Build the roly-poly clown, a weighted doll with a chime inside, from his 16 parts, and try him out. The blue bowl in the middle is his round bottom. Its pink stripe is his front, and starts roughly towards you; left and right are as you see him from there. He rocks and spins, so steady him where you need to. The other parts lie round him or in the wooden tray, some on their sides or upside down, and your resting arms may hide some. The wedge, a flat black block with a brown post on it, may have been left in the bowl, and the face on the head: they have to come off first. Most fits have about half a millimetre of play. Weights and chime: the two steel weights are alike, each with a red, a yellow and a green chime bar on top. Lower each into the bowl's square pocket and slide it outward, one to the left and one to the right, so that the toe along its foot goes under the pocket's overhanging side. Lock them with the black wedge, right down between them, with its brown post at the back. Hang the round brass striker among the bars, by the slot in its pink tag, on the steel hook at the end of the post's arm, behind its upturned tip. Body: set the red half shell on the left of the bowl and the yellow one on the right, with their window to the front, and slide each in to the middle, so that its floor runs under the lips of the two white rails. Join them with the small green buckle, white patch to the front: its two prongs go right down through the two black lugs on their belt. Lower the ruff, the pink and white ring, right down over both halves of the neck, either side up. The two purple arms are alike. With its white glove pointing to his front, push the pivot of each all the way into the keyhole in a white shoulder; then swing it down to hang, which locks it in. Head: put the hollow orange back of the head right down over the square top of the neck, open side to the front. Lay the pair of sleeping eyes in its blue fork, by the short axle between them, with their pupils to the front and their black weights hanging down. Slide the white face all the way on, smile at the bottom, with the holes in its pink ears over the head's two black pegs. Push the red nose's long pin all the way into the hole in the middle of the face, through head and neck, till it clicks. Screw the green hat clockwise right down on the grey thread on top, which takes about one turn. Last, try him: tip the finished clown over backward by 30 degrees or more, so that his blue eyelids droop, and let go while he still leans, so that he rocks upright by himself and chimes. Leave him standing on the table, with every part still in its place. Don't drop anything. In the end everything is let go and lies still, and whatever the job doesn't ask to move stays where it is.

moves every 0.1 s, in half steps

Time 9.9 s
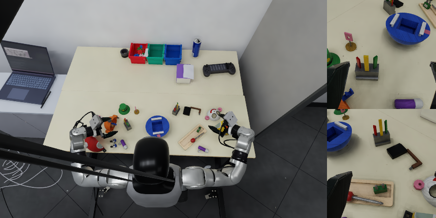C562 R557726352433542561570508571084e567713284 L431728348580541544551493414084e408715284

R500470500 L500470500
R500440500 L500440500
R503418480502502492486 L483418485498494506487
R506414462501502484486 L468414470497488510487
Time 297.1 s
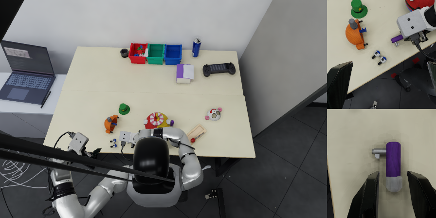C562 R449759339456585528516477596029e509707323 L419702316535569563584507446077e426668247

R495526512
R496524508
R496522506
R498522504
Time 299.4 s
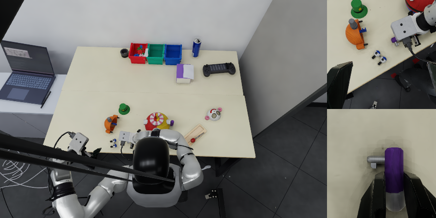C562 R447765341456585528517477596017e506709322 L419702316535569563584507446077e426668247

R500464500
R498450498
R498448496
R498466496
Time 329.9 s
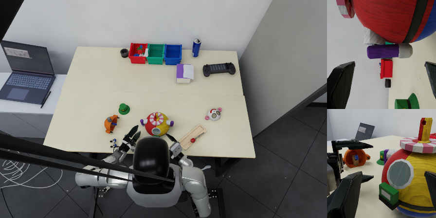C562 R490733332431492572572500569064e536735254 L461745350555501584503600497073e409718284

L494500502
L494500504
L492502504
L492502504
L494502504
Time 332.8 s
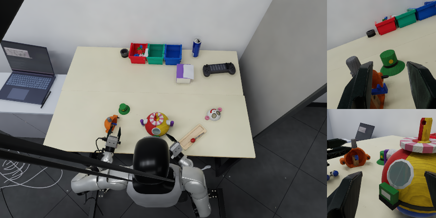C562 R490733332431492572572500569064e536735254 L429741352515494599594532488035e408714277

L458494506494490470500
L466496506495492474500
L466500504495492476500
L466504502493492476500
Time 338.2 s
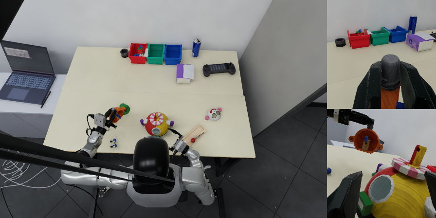C562 R494729336419479554558470575064e542738267 L433715365542500591591501458018e405694285

R527484521526490493500 L554450495502532498490
R525484521524490493500 L548454495502528498490
R529482522524490493500 L550456495500528498490
R531480524524488491500 L556452493500532498490
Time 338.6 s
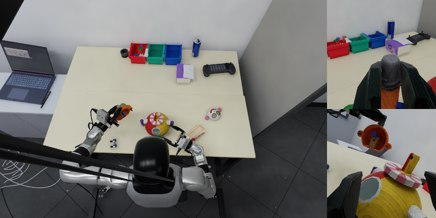C562 R497726339413476544550456575064e545737275 L442707364558499582582501442018e405690286

R529482524522490493500 L550458493500528498490
R536480530520488493500 L550460493500528498490
R542478536522484491500 L558456493500530500490
R540478534520488491500 L550462493500528498490
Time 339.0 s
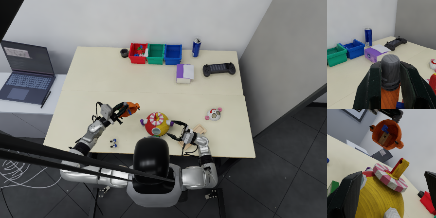C562 R501724343407478530538443573064e547735286 L452699363572497569569502428018e405690288

R544484540514488493500 L552468491498528500490
R551486547510484493500 L558468491498532500490
R547486546508488496500 L550470493498526500490
R533492526 L552484493496526502490
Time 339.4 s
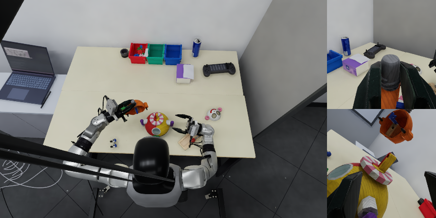C562 R507723349404481520527438573064e548732297 L463692361584496554555501416018e406694293

R519496511 L562486493496530502490
R510488507 L554488493498528502490
R508486508 L552502495496526504490
R508486508e514486505 L552508495496524502490
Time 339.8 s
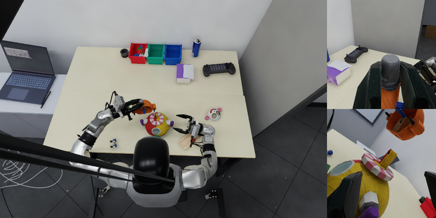C562 R508723350404481519527438574064e548731298 L473689359592496539539501408018e408697301

R508486508e516484507 L556504495498524502490
R506490506 L536504498498516502490
R502494504 L530508498500512502490
R504496504 L528508498500512500490
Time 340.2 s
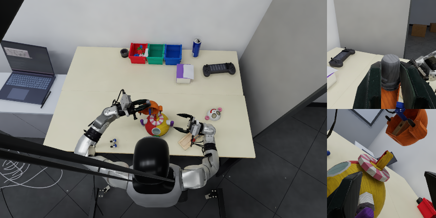C562 R508722350404480520528438573064e549730298 L480690359596496529529501404018e412700307

R502496502 L528506496500512500490
L522504497500510502490
L520504497502508502490
L520504497502508500490
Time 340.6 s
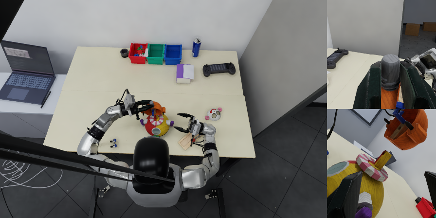C562 R509722351404480520529437573064e550729298 L483692358597497524524500403018e413701309

L520502499502508500490
Re510490501 L520500499502508500490
Re510490503 L516498497
L510498497
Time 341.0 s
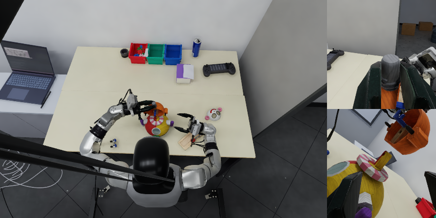C562 R508722350404480520528437572064e551728299 L486693358598497521521500402018e415702311

L506494498
L506494498
L506494498
L506494498
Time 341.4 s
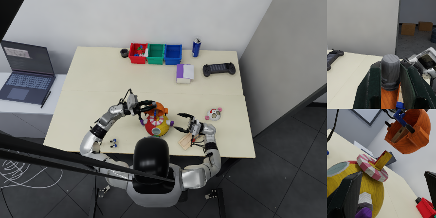C562 R508722350404480520528437573064e551728299 L486692358598497520520501402018e415702311

L504496500
hold
hold
hold
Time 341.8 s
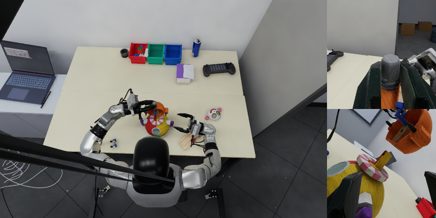C562 R508722350404480520528437573064e551728299 L486692358598497520520501402018e415702312

hold
L502504498
L502508500500502504490
L502512498500502506490
L500514500500502506490
L498514500500502506490
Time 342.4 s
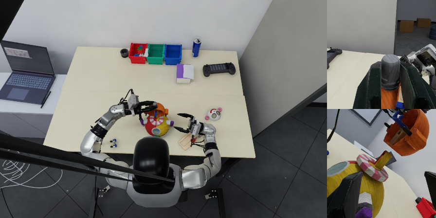C562 R508722350404480520528437573064e551728299 L487694358598499518518502402018e415702312

L498514500500502506490
L500510500
L500504500
hold
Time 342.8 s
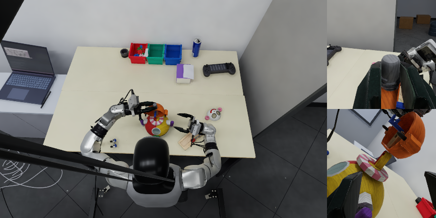C562 R508722350404480520528437573064e551728299 L487695358598502518518502402018e416702312

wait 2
L500502500
L500506500
L500510500
L500512498
L500514498
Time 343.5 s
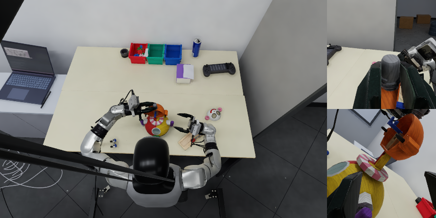C562 R508722350404480520528437573064e551728299 L487696358598502518518502402018e416702312

L500514498
L502510498
L502506498
L500504498
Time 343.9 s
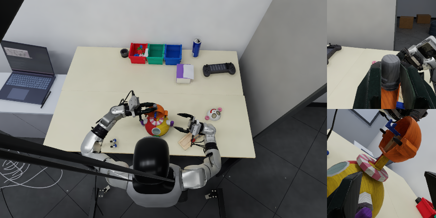C562 R508722350404480520528437573064e551728299 L487698358598502518518503402018e415703312

hold
hold
hold
hold
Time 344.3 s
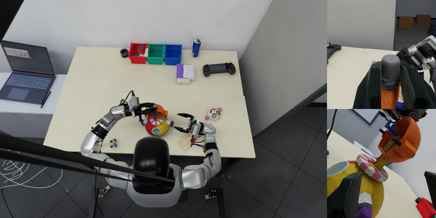C562 R508722350404480520528437573064e551728299 L487698358598502518518502402018e415703311

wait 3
L500508500
L500516500
L502520500
L502522500
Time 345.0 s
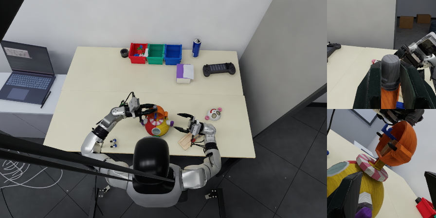C562 R508722350404480520528437573064e551728299 L487701358598502518518503402018e415705311

L502514500
L500514500
L500514500
L502514500
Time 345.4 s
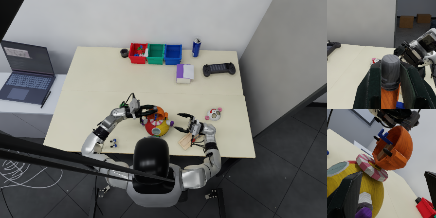C562 R508722350404480520528437573064e551728299 L487703358598502518518503402018e416706311

L502514500
L502516500
L500516500
L500510500
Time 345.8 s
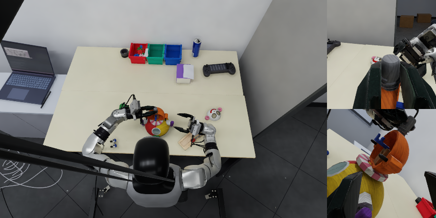C562 R508722350404480520528437573064e551728299 L487705358598502518518503402018e416707310

hold
hold
hold
L500500500500500500514
L500500500500500500513
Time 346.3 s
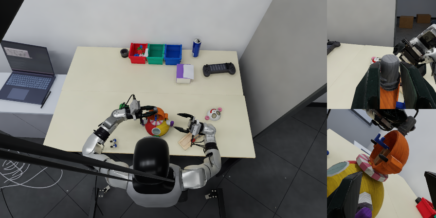C562 R508722350404480520528437573064e551728299 L487705358598501518518503402024e416707310

L500500500500500500510
hold
L482500497
L470500496
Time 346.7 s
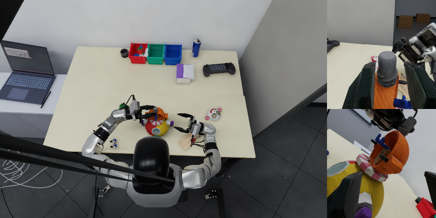C562 R508722350404480520528437573064e551728299 L485706357598502517517502402030e415707310

L464496496
L476490499
L480490499
L480492499
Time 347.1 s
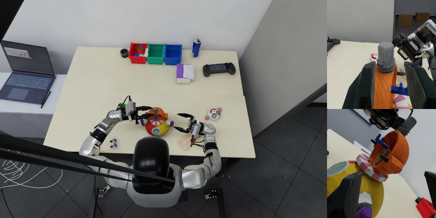C562 R508722350404480520528437573064e551728299 L481706356599502517517503401030e413706307

L478492499
L480492499
L480492501
L480492501
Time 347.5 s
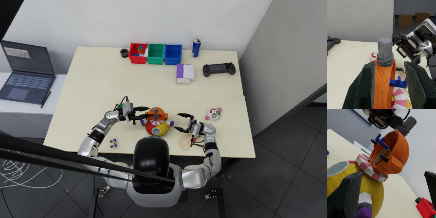C562 R508722350404480520528437573064e551728299 L478706356599502517517503401030e412706306

L482492501
L488494501
L494494502
L496494502
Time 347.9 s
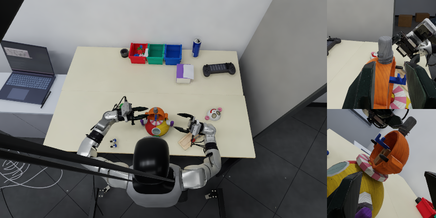C562 R508722350404480520528437573064e551728299 L477706355599502517517503401030e412705305

L496494502
L496494502
L496494502
L498496502
hold
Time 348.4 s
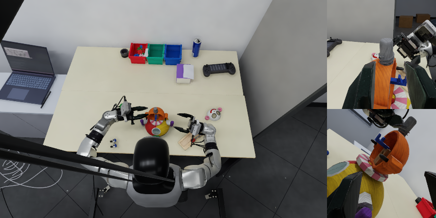C562 R508722350404480520528437573064e551728299 L476705356598501518517503402030e411705305

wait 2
L477518491499500510494
L455538482497498520494
L457536482497500520500
L461536478499502520500
